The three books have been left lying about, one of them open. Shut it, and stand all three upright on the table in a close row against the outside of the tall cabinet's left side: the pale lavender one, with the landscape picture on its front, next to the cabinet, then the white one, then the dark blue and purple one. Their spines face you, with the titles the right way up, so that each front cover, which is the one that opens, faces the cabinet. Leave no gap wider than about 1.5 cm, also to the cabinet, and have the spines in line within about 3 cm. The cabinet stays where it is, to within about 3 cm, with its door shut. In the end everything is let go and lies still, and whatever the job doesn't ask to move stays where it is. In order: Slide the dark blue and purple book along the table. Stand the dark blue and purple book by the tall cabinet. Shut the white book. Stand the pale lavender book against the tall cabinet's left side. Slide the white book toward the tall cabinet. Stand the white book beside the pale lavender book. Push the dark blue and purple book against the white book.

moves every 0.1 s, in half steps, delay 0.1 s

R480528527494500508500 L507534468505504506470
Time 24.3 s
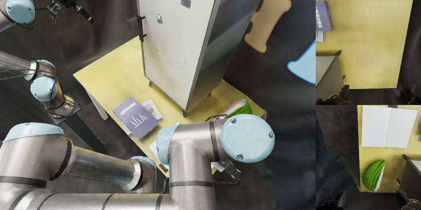C559 R561638299533589533431499572088 L414638460533589532433498574087

R460556552487500516500 L516570435509506514470
R434592583478500526500 L525608399517510520470
R414620607471500534500 L531636374523514528490
R402636623468500537500 L534652358530520530480
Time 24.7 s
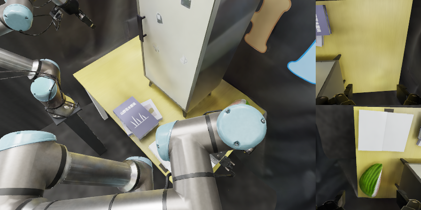C559 R557643304527592529431498572088 L416645453529590533435493576069

R394646632467500538500 L536658351535524533500
R387650637468500534500 L535660347542528532500
R385652637470500533500 L535660344548532533500
R383654638475500526500 L531660342554536531500
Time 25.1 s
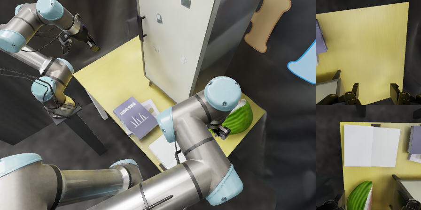C559 R545660320512598516431497572088 L420665435520588543445474579058

R382654636477500522500 L530658341557542528500
R382654636483500517500 L525656339562546524500
R382656636486500514500 L520654339565552522500
R383656635489500509500 L516654337569556518500
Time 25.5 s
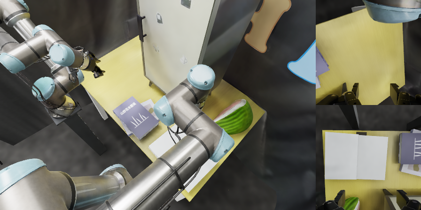C559 R531679337502600507431497573088 L424684415517579559463450578058

R383656635491502508500 L510654336571560514500
R385658634492502506500 L504656336574564509500
R386658635493502504500 L500658337573568504500
R386660635493500504500 L494660339574572499500
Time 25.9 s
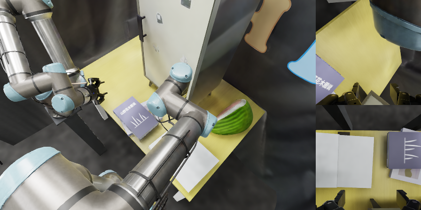C559 R517697353499600503432497573088 L426703395529561574485427566058

R389660636491500505500 L488662341574574496500
R391658639491500505500 L485666347572576493500
R393660637488500507500 L483670351572576490500
R394660639488500510500 L484678358569576487500
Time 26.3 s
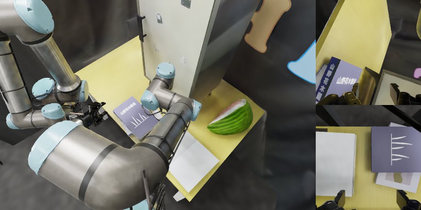C559 R504716370497600499432498573088 L425723374552537577502409542058

R396662641486500511500 L487686365568576482500
R402654633488500510500 L511668400560570482500
R408646625488500510500 L532650435553562480500
R433610592491500508500 L534606466537544485500
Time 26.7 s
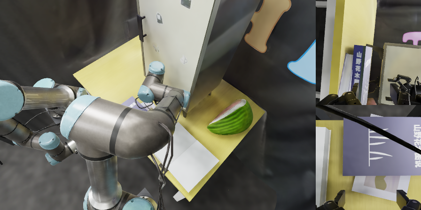C559 R492735386492600494432499573088 L424744358576512564505401514058

R454574561494500505500 L529568484525530490500
R474542534 L518538493513516494500
R486522517 L509518498506508498500
R494510508 L504510499
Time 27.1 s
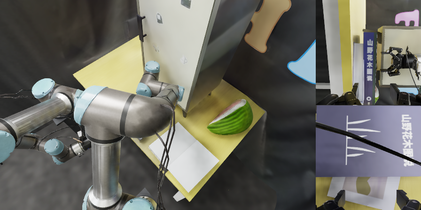C559 R486745395490599491432500573088 L428754355585501552501400501058

R497504503 L502504499
hold
hold
R502496499
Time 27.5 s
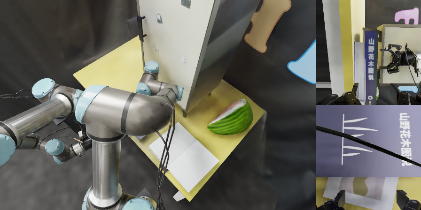C559 R485747396489599490432500573088 L428755355586500551500400500058

R503496497
R503496497
R502496499
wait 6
R500530503
R499558506
R499582506
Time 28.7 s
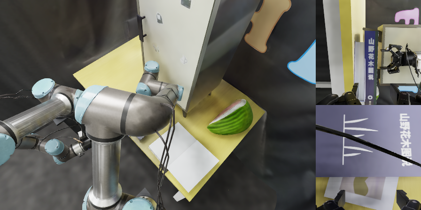C559 R485747396490599491432500573088 L428755355586500551500400500058

R497598503
R488580492
R479560481
R463534468
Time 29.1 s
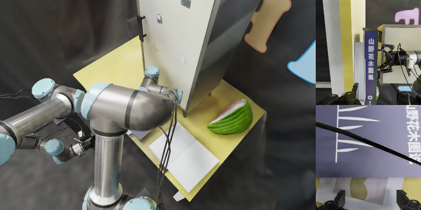C559 R485756397490599491432500573088 L428755355586500551500400500058

R454516457
R445506449
R441498447
R437496446
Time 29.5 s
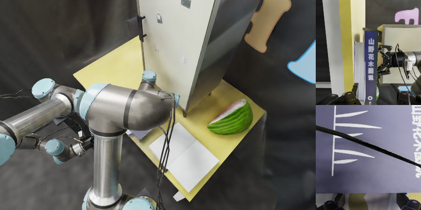C559 R480759392490599490432500573088 L428755355586500551500400500058

R436498444
R452498457
R466500471
R489476493
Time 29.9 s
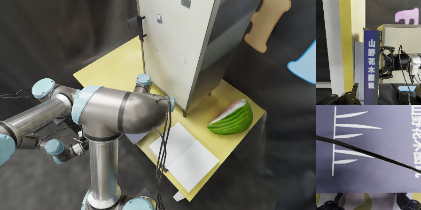C559 R474759386490599490432500573088 L428755355586500551500400500058

R508452509
R554448534508508488500
R595450556517518476500
R641460573526530466500
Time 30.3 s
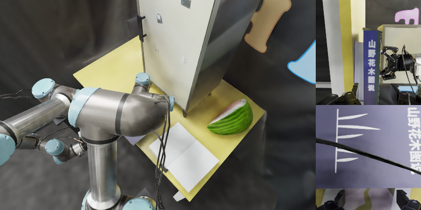C559 R474755386491599491433500574088 L428755355586500551500400500058

R672468583535540458500
R667492580534540456500
R652516574530536457500
R608524549521526469500
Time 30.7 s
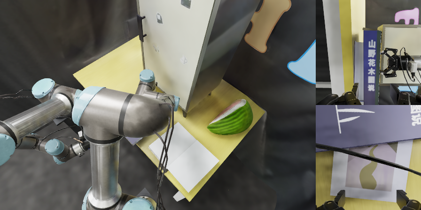C559 R493751396507600504443500582088 L428755355586500551500400500058

R568522532512518480500
R538514518507510489500
R518508509503506495500
R508506504
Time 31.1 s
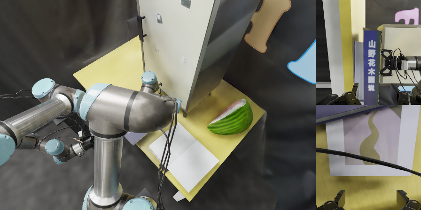C559 R503753400517598509451500587088 L428755355586500551500400500058

R503504503
R501504502
hold
hold
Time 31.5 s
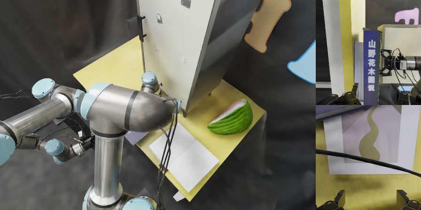C559 R504754401519598510452500588088 L428755355586500551500400500058

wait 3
L510502525500498500500
L520502553500494500500
L534502576502490499500
L544502591502486499500
L553502589502488499500
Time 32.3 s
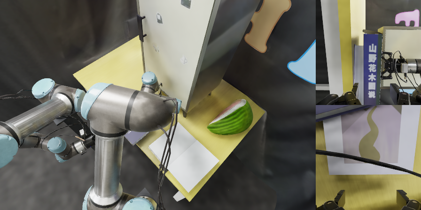C559 R504754401518598510452500588088 L430755360585500553500400500058

L559500581500490500500
L552500563500492500460
L545500548500496500460
L531500531500498500460
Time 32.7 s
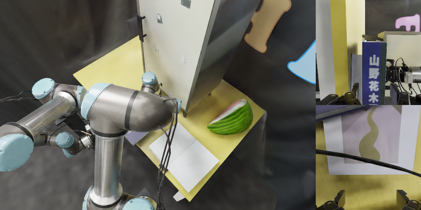C559 R504754401518598510452500588088 L437755369582500557500400500058

L521500519
L512500511500500500460
L505500506500500500466
L503498503500500500466
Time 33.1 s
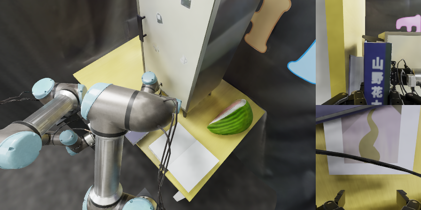C559 R504754401518598510452500588088 L440755372582500557500400500034

L503496503500500500466
L500470503501494504490
L500444503500490510490
L492400506500476528490
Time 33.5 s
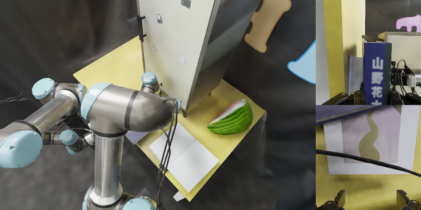C559 R504754401518598510452500588088 L440754372582501558501400500034

L487364513500462547490
L477340529499454565490
L472328544498450579490
L466324572497454588490
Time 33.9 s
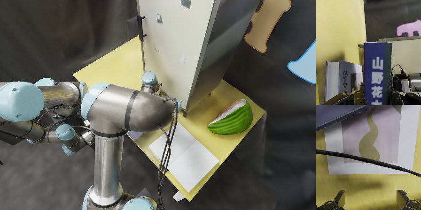C559 R504754401518598510452500588088 L439740373572513569517402501034

L462324596495458595490
L464334626494470596490
L463342650491478599490
L470360675488490593490
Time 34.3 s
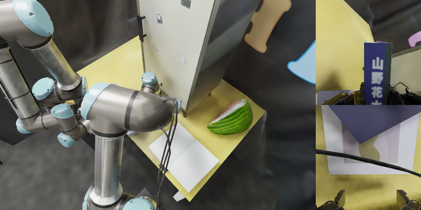C559 R504754401518598510452500588088 L435719383548537580552415508034

L476376691487500588490
L484396700487510578490
L492410704487516573490
L502426701487520563490
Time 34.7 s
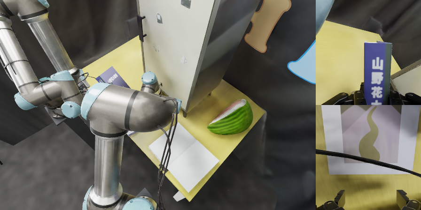C559 R504754401518598510452500588088 L432704405528556578580441513034

L508440695488522554490
L515450688490524547490
L519458684492526540490
L526464683494528536490
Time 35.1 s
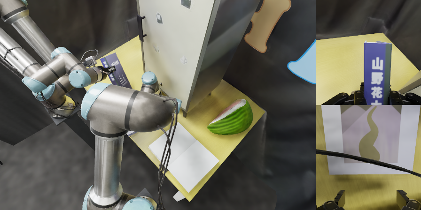C559 R504754401518598510452500588088 L433697428519566573593464508034

L532470684494530534490
L538476691495534532490
L544480702497536531490
L556486713497542528490
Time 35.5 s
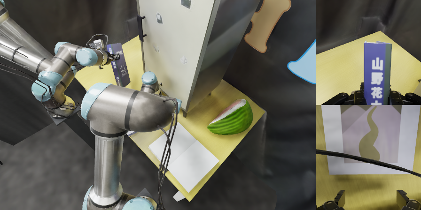C559 R504754401518598510452500588088 L437694449517571569598478498034

L564490725499546527490
L574498732501550523490
L582504738504552520490
L591512736507554518490
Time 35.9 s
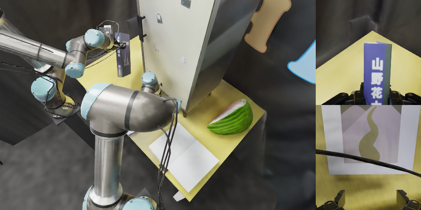C559 R504754401518598510452500588088 L444693473520574564598489482034

L594520731510556512490
L602528722514558507490
L609534714515562503490
L613546697523568497490
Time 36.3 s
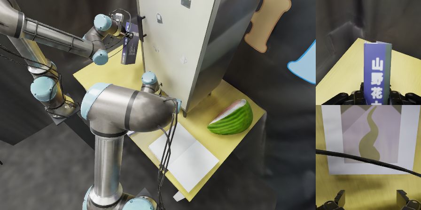C559 R504754401518598510452500588088 L455695500529574560592496460034

L615556680528574490490
L590564628533566483490
L562570578535556476490
L536554540528538480490
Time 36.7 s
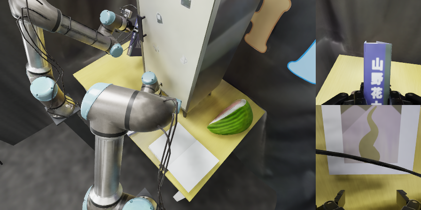C559 R504754401518598510452500588088 L468702521548567556577499436034

L518536516519524485490
L509518505511514491490
L504508502506506495490
L503502500
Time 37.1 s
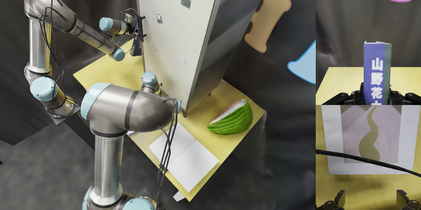C559 R504754401518598510452500588088 L471708525560559555568500427034

hold
hold
hold
hold
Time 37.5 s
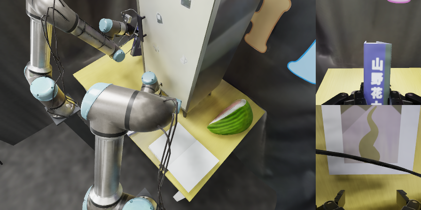C559 R504754401518598510452500588088 L472708525561557555567500426034

hold
hold
R504528505 L486512480505500493490
R508554509 L470522460511500488490
R509576511 L451528444514500483490
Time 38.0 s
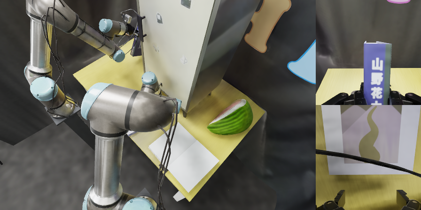C559 R504755401518598510452500588088 L471708525561556556567500426034

R512586511 L437530433516500482490
R500568503 L427528428518500480490
R485548494 L421526426519500479490
R463524481 L419528424521500478490
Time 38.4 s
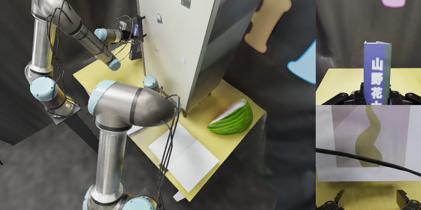C559 R504764402518598510452500588088 L465712517565548559567500426034

R443508469 L418530425522500477490
R429500460500498500500 L420534428519500479490
R422494458 L423538431516500482490
R416492455 L432540439513500487490
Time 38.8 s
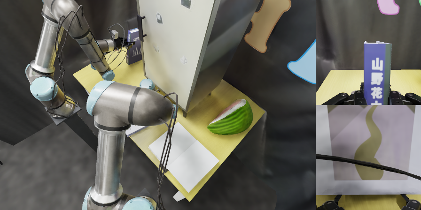C559 R499766398518598510452500588088 L455715508569536563567500426034

R415492453 L439542444508500491490
R435494465 L455532462506500495490
R454494476 L471522474
R482470491 L483512486502500499522
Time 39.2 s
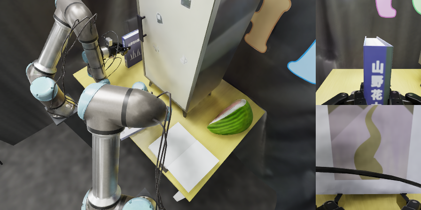C559 R489766393518598510451500587088 L448720502571530564567500426034

R503446503 L491506492500500500522
R515416493499490506460 L495504497500500500522
R522396479499480511460 L496502498500500500522
R557400440501460517460 L493500495500500500521
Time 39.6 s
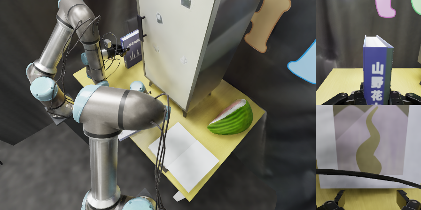C559 R488761392517598510450500587088 L446721501571530564567500426043

R588414402503446523490 L492500494500500500505
R617436372506434523460 L466490468
R635454352509428524460 L439480444
R643466340514426520460 L431480432487488503514
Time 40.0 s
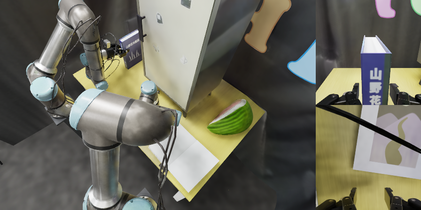C559 R498750382507599512434495575050 L445720499571529564567500426056

R647474335517424517460 L432482427474476503514
R646480331520422515460 L458496421454456504514
R644482329523422512465 L480512416438438507514
R641484325525422508480 L503526399431428505506
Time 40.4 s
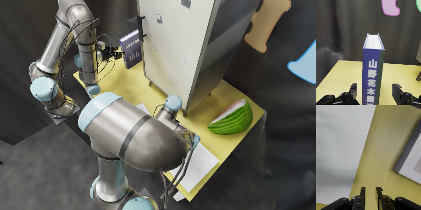C559 R516747363493598518415485550015 L437719490564537567574493433067

R639484323529422507490 L515536386429422504500
R635484321532424505493 L526540365432422499500
R633484318534424503500 L530542348435422497500
R629484316537426501500 L532544316439422488500
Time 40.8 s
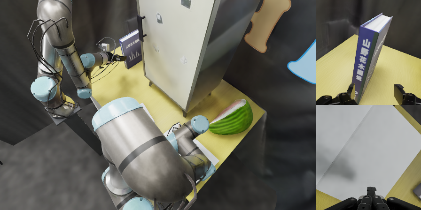C559 R533745341483595524404478518000 L439723478544559568590479461070

R626484313541428500500 L531546286439420483500
R625484309543430498500 L521544252447422476500
R624484307546432499500 L513540223453424469500
R624484305549436496500 L496534203464430462500
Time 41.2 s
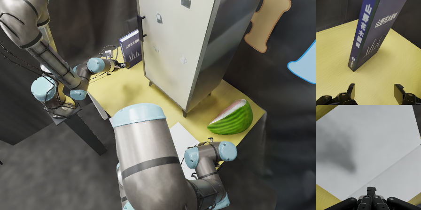C559 R548744319473591532404477485000 L443728459530572563595469491070

R620486303551438496500 L483530187474434456500
R617492302556442498500 L464528177486442449500
R614498302558444499500 L449526171497450443500
R587516338558452499500 L432526162509458436500
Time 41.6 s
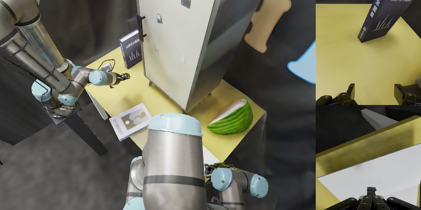C559 R563743296464583542412484456000 L445732433524577559591460514070

R562534374558458499500 L417526154520464427500
R536532418546470499500 L402534148531472415500
R520526452530482499500 L390538140539478403500
R511514475517490499500 L377558137548488388500
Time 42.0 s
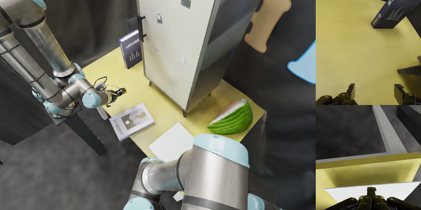C559 R572745279455572552422496438000 L441736406526573563583449524070

R505508488510496500500 L370574135553496373500
R503504495 L374608153554508355500
L381642173553520337500
L413652237542532334500
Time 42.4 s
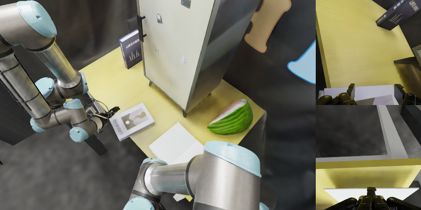C559 R573747277454569555423500436000 L434742378537557574568429521070

L447660300532542334500
L461642356524544359500
L477616403514542388500
L487586441509536420500
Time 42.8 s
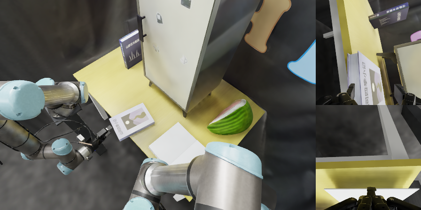C559 R573747277454569556423500436000 L428754355561521577528404504070

L493554469503524451500
L497528484502514475500
L499514493501506489500
L499506496501504494500
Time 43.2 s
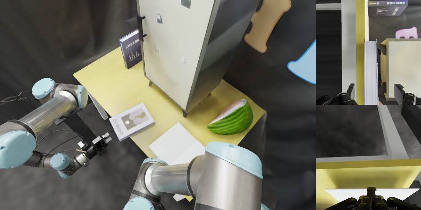C559 R573747277454569556423500436000 L427762350572501569502400500070

hold
hold
hold
hold
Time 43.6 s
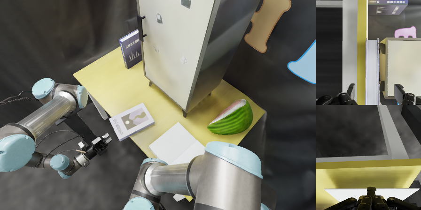C559 R573747277454569555423500436000 L427763350573500568500400500070

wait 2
R484520516 L521498516
R470542530 L541498531
R457562546 L562498547498498501500
R449576558 L573500557
R444584564 L572500560
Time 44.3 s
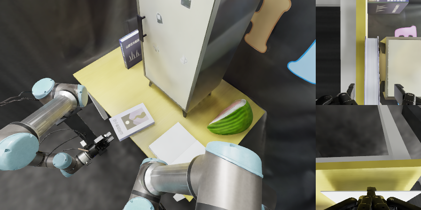C559 R570751280454569555423500436000 L431762352573500568500400500070

R441586567 L567500559
R444548564 L554500549500498500460
R447508559 L542500541500498500460
R457464548 L529500528500498500460
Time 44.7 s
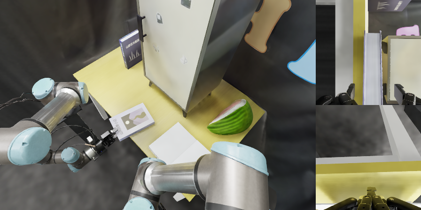C559 R564759288454569555423500436000 L439762359573500568500400500070

R467434538 L517502517
R468400540495500497500 L509502511500500500460
R465378542491500492500 L505502506500500500460
R455364555484500487500 L501498504500500500470
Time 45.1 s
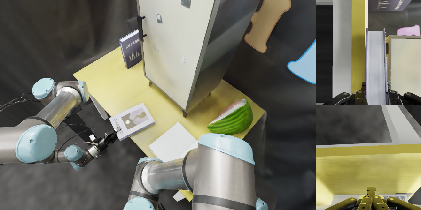C559 R559753293454570555424500436000 L441762361573500569500400500031

R445360566480500482500 L501496504500500500470
R431368583475500479500 L502468506497496505471
R421378593472500476500 L505440506493494511471
R409398606468500474500 L516392526486490527471
